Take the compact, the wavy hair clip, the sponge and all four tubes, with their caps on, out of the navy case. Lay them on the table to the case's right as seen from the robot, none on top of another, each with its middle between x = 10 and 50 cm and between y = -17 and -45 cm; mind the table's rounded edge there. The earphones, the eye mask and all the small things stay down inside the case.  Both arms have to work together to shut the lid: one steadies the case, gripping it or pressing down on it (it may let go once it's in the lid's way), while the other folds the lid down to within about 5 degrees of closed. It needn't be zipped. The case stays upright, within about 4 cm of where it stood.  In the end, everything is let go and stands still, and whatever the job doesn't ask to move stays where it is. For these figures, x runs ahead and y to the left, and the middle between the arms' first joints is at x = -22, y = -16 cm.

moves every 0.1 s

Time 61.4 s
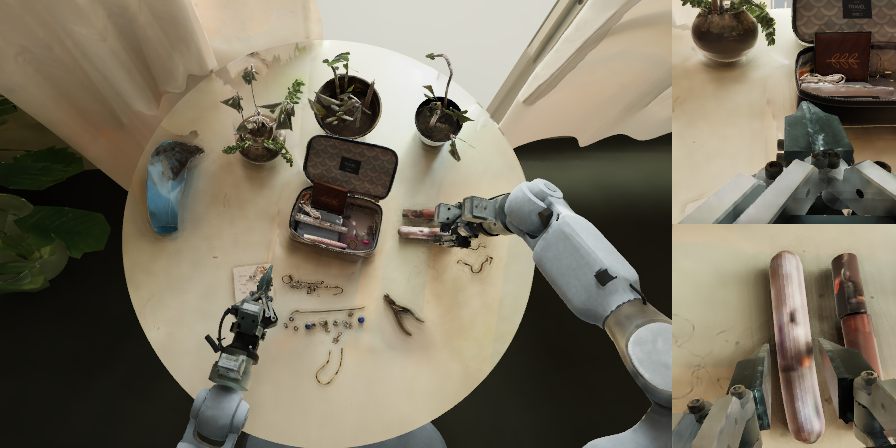C579 R553834313451587500503501600033e617717240 L470817293525530592596502473000e422788137

R493464502
R486454502500501500500
R474463504501502500500
R467478504501503500500e497496501
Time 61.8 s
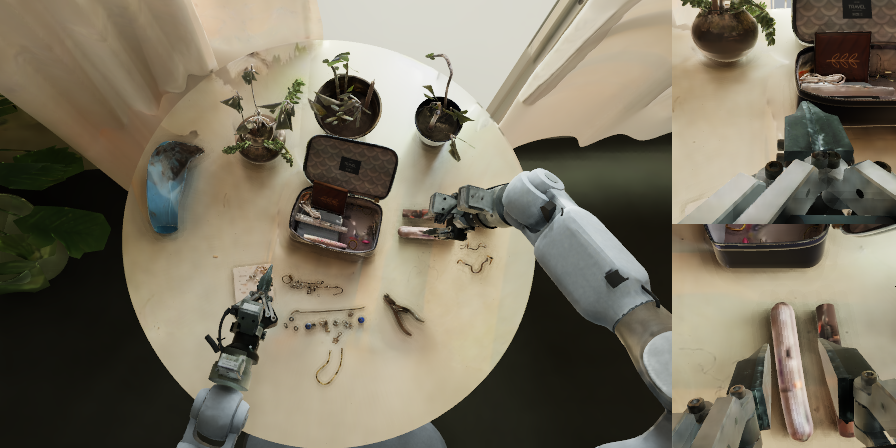C579 R548819314452588502507501600033e618709238 L470817293525530592596502473000e422788137

R462488500500503500500e495503505
R474493500
R474498499500501501500
R469502501500503500500
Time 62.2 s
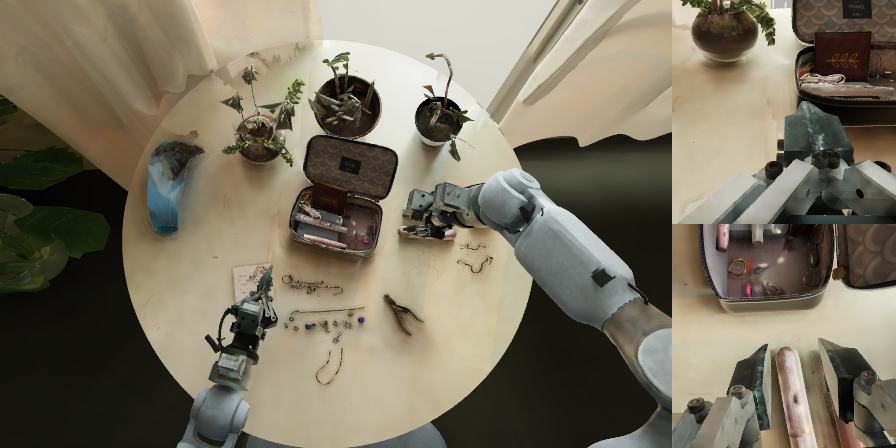C579 R537816316452587505512500599033e615710240 L470817293525530592596502473000e422788137

R459501499499502501500
R473501498
R475501500500502500500
R469502503500504500500
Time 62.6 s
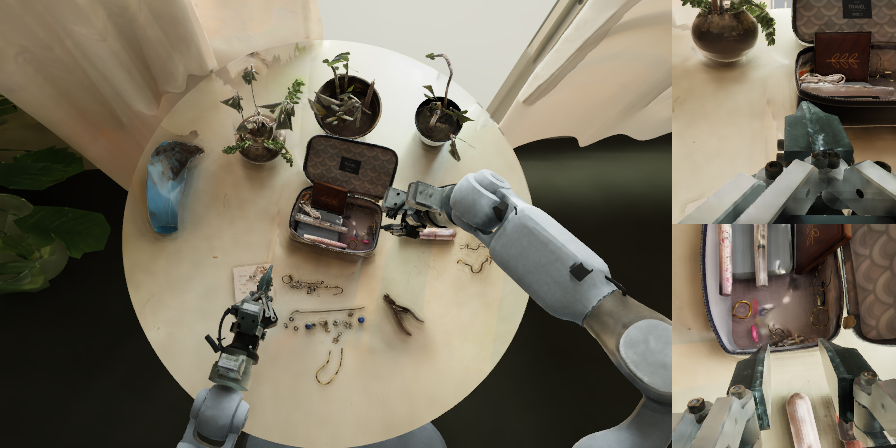C579 R525816316452587507516501599033e610711244 L470817293525530592596502473000e422788137

R458501499500502501500
R473501499
R474501499500502500500
R470502502500504500500
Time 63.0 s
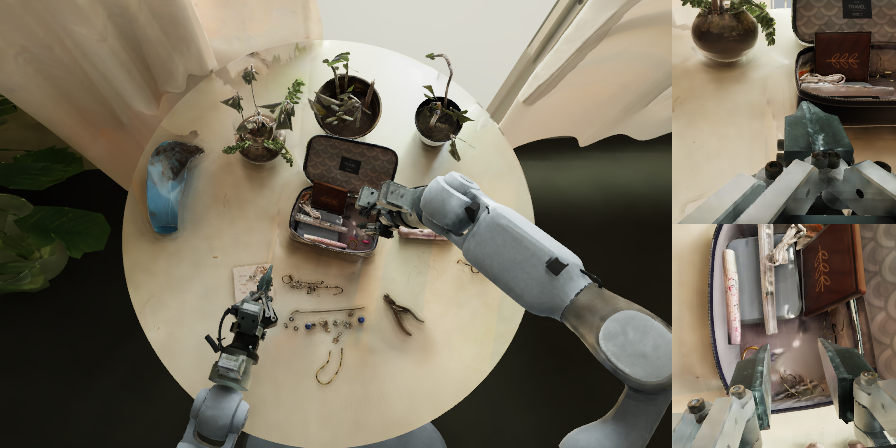C579 R516816317452587509520500598033e606712247 L470817293525530592596502473000e422788137

R466502499499502500500
R473502499499502500500e479496509
R481506501e482495507
R490510502
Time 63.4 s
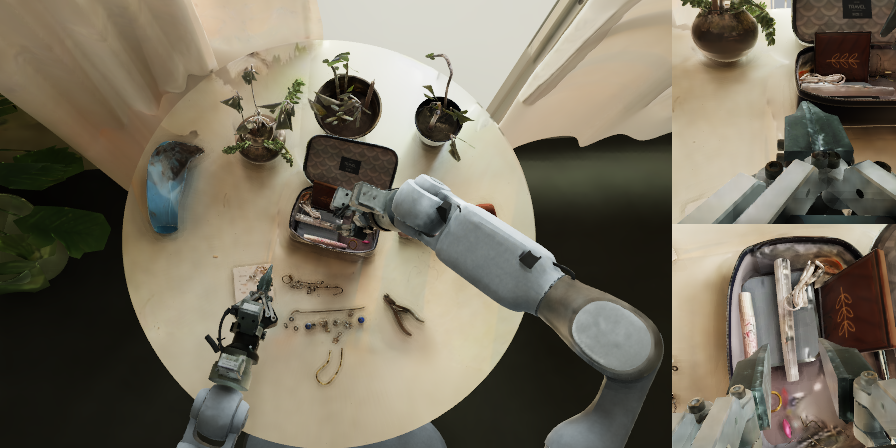C579 R503818317452587510522502597033e598713251 L470817293525530592596502473000e422788137

R493511502501501500500
R493510501
R493508498e489498504
R492506500e488495504
